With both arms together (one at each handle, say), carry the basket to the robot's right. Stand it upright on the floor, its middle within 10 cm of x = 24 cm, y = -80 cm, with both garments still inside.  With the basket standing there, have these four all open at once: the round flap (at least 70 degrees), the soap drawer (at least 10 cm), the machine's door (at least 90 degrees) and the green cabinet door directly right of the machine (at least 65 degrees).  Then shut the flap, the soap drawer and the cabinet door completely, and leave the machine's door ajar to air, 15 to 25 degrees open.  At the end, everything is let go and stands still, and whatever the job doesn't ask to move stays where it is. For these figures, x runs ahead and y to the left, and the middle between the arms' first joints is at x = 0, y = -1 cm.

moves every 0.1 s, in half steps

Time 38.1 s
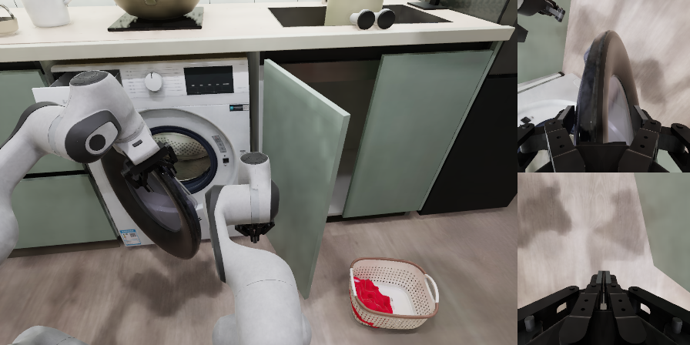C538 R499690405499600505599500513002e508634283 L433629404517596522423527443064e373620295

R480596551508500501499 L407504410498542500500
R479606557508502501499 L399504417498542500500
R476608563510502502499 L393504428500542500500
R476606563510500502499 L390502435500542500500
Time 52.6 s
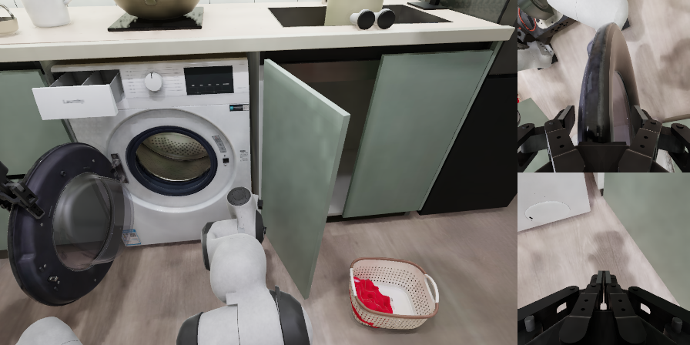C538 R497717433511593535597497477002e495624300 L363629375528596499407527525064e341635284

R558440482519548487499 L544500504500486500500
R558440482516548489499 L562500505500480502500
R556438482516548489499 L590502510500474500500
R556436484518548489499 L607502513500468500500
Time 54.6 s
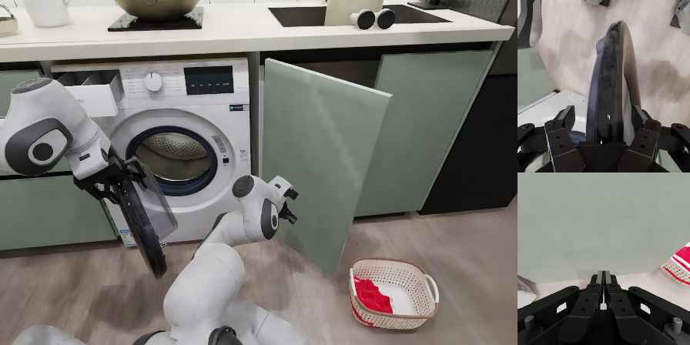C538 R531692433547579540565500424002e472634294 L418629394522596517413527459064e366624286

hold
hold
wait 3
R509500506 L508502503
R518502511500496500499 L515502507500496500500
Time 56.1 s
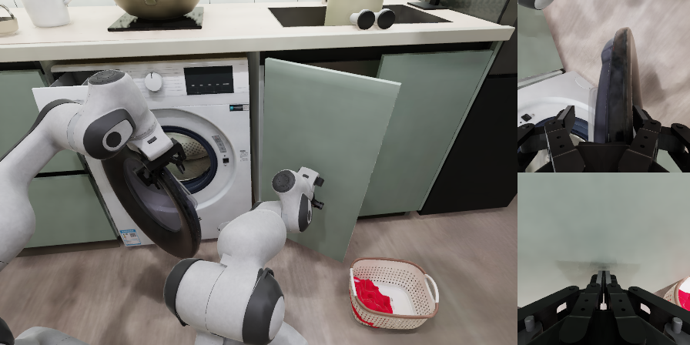C538 R555693454539576552581499441002e489619319 L441630414514596523430526433064e379617304

R548502594504474499499 L545496575500472500500
R543502597502474500499 L543496577500472500500
R529502599502474500499 L536494580502472502500
R523502600502476500499 L532494579502472502500
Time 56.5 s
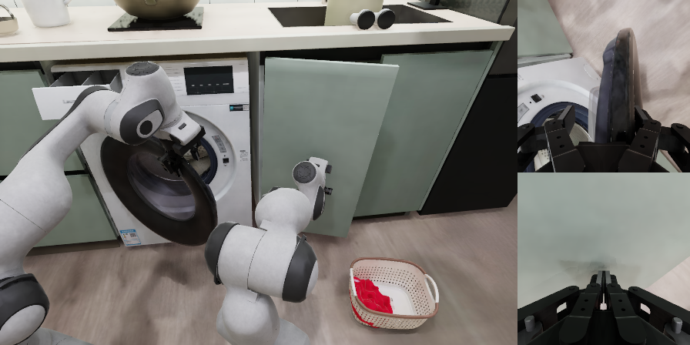C538 R562694473530574560590499457002e504616336 L450631429509596525446526420064e386616319

R513502584504480501499 L528494572500474500500
R508502569504484501499 L522492569500478500500
R504502543502488500499 L515492553502482500500
R500500533500492500499 L511492543502486500500
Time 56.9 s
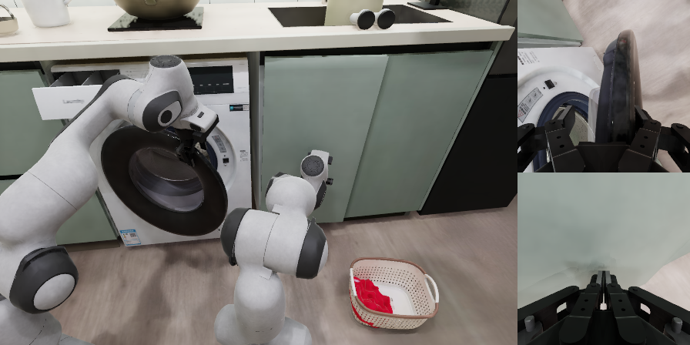C538 R564694485523573564594500466002e510616346 L454631442505596526458526413064e391618334

R500502520 L506492525502490500500
R502502513500496500499 L503492517
R501504504 L501492508
L499492504
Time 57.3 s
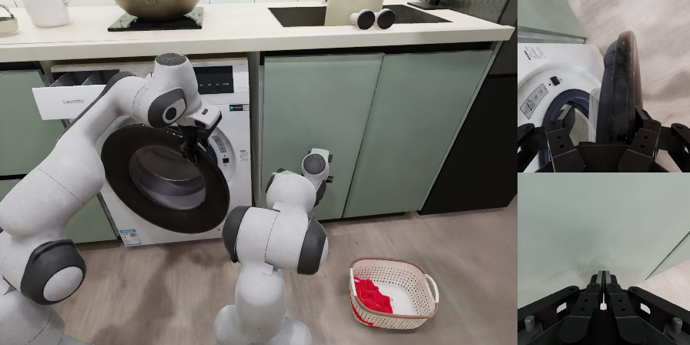C538 R564694488522573565595500469002e510617348 L455631445504596526461526412064e392619338

L498494502
L498494500
L498494500
L498494502
L498496502
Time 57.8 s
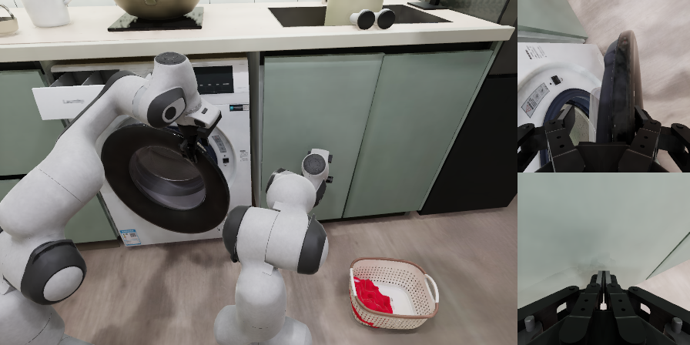C538 R564694488522573565595500469002e510617348 L455630445504596527461526412064e393619338

hold
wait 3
R497498493 L498492498
R496494487 L499482496
R488488465 L498460489
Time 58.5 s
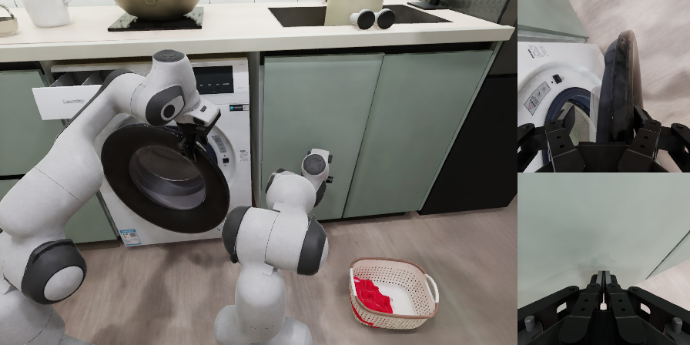C538 R563693486522573565595500469002e510617346 L455628445504596527461527412064e393619338

R483484448 L499446484
R466486417489500502516 L489438480503494496500
R453490398481500505516 L482438478506486491500
R442490382476500508532 L461450479511476482488
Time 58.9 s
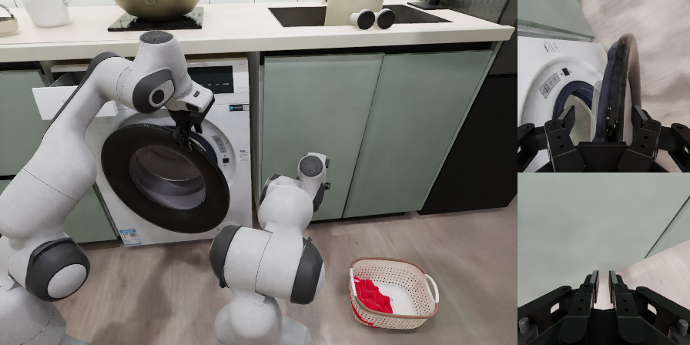C538 R556691470519579559595500469018e505616330 L452615441507595531470531410063e392619337

R441492377476500508523 L449462477515470474488
R443500376474500508535 L437476478520466471482
R443498378475500506527 L439482479521464471490
R449496389477500506533 L443482479521462471483
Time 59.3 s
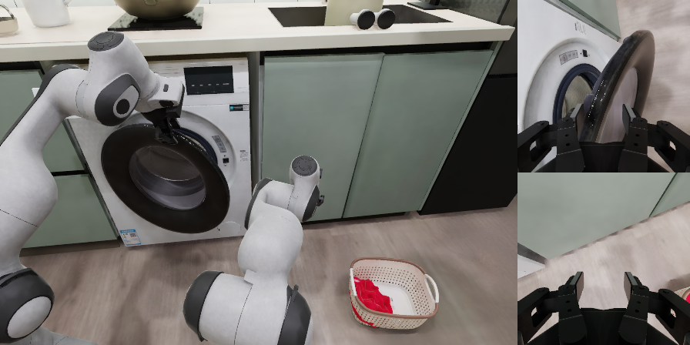C538 R544690446513589544596501471052e497621308 L439608437515587547501547412044e385616316

R453496398479500504525 L440480481522462469490
R466498421483500503526e487532435 L438478481522464469483
R471498434487502502517e494528446 L438478481522464469491
R481500458491502503512 L441480479520462471483
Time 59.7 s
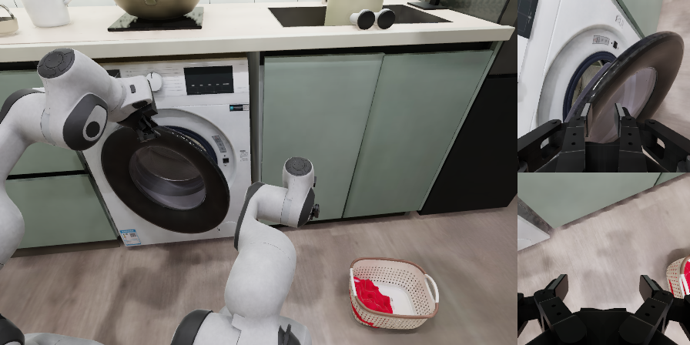C538 R536689431510593535596501471083e494626295 L426602434517575564536556425026e382619297

R489502472494500501500 L440478481521462471491
R498502487 L438478481521462471483
R501500494 L436478480522462469491
R503500494 L428480483522462469486
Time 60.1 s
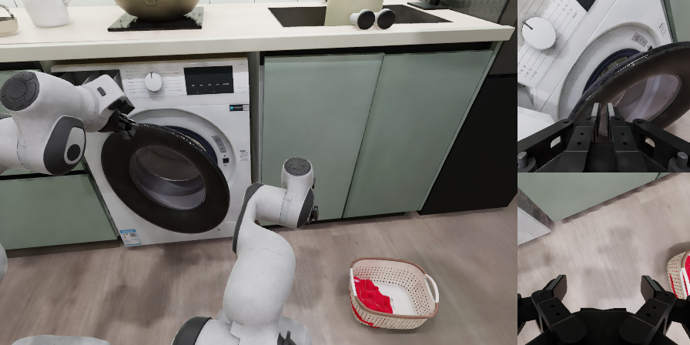C538 R535689429509594533596501471085e494628294 L413596430511560579567554449008e383624283

R503500496 L421478488521464471493
R501500496 L404484493521464471492
R501500496 L395484497521462471500
R501500496 L386488502521462471500
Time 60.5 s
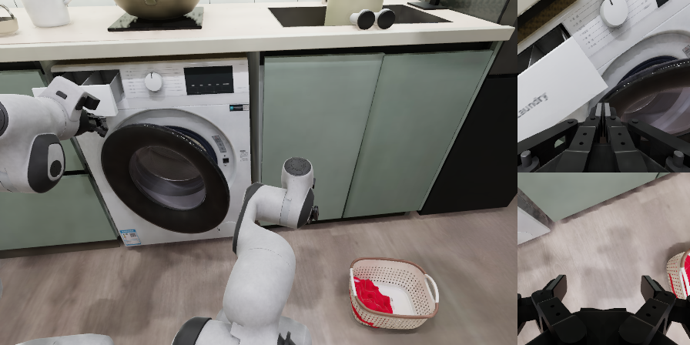C538 R535689428509594533596500471085e494628293 L392591429499546589587543479001e388629275

L385490506519464473500
L409492520516474479499
L433496531511482486499
L471498548505492493499
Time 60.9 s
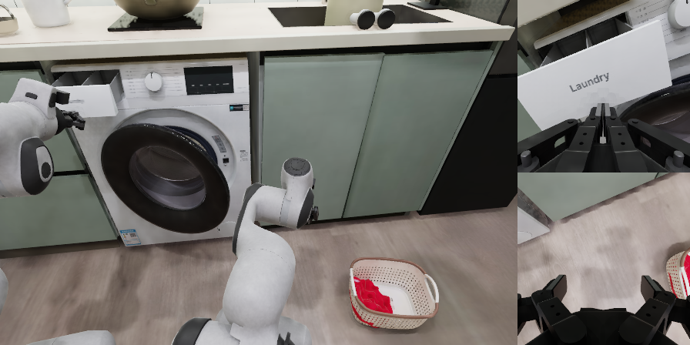C538 R535689428510594533596500471085e493628293 L375590433489538592595532498001e393628277

L484500556
L494498566
L493498570
L490498575
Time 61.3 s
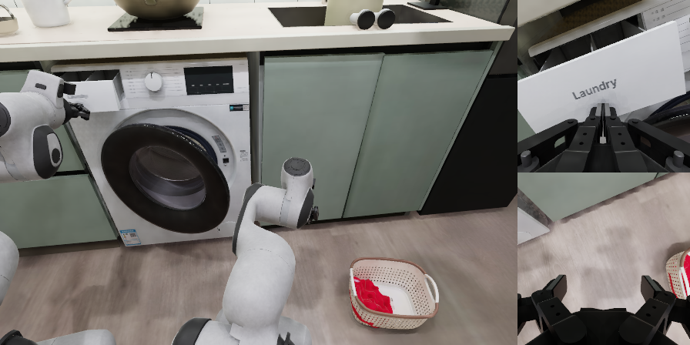C538 R535689428510594533596500471085e493628293 L373590447488538592595532499001e392623287

L490498575
L491500570
L492500564
L493500552
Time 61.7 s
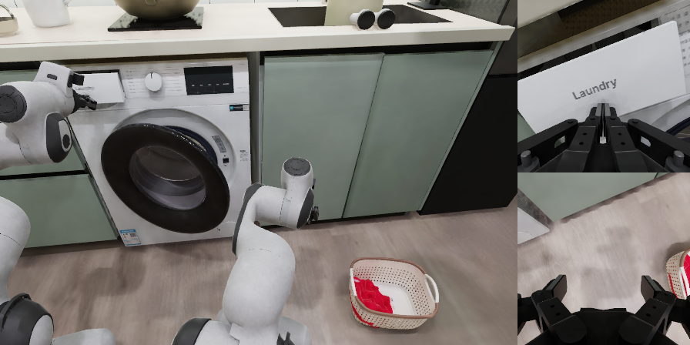C538 R535689428510594533596500471085e493628293 L371590460488538592595532499001e390619299

L494500542
L495500526
L497500516
L499500506
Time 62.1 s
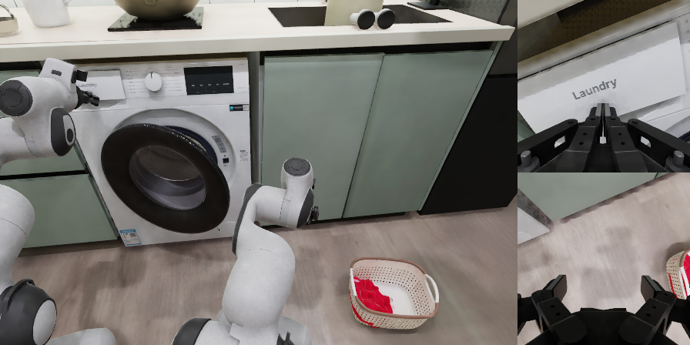C538 R535689428510594533596500471085e493628293 L370590465488538592595532499001e389617304

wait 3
L499500506
L499500508
L498500512
L498500512
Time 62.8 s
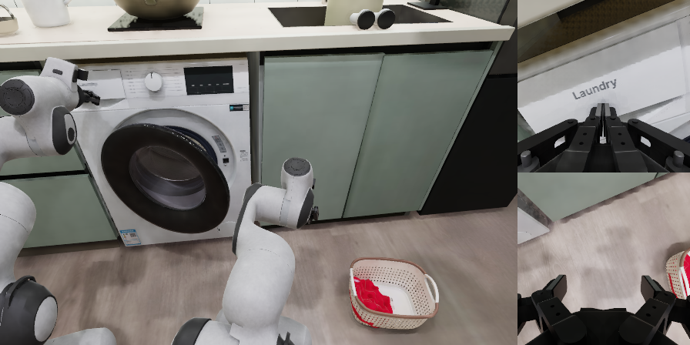C538 R535689428510594533596500471085e493628293 L370590467488538592595532499001e389617305

L498500512
L498500510
L497500514502500498499
L500500500500500500499
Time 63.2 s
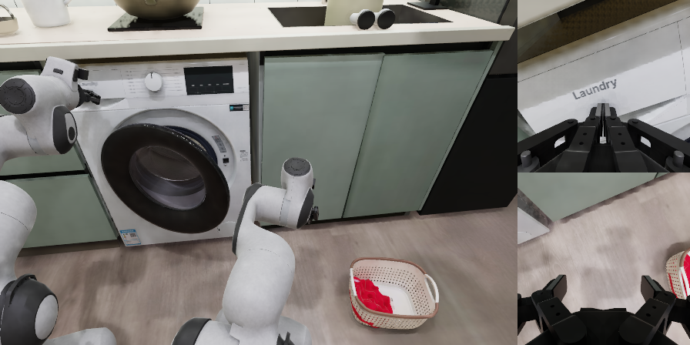C538 R535689428510594533596500471085e493628293 L370590467488538592595531499001e389617306

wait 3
L501500494
L503500486
L504500466500500500514
L505502448
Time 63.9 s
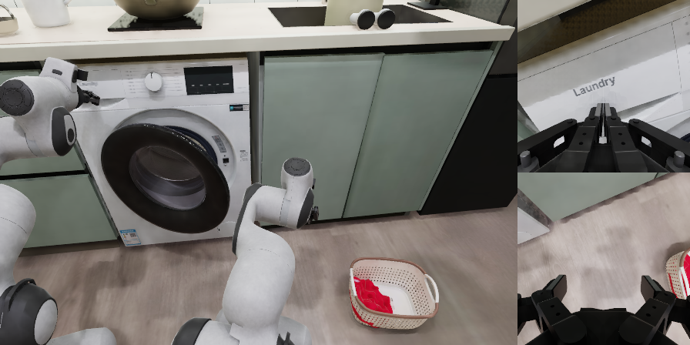C538 R535689428510594533596500471085e493628293 L371589464488538592595532500007e390618302

L508504424500502498534
L512504413500502498526
L511506415500502500540
L510504425500500500540
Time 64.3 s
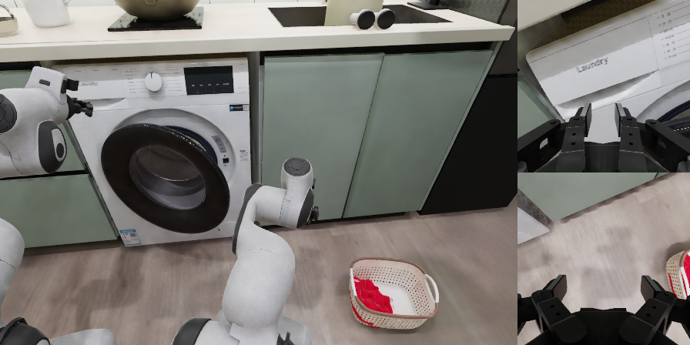C538 R535689428510594533596500471085e493628293 L373589448488537592595532500032e392622289

L506504444500502500540
L504506454498502500540
L504506468498502500540
L502504478500500500533
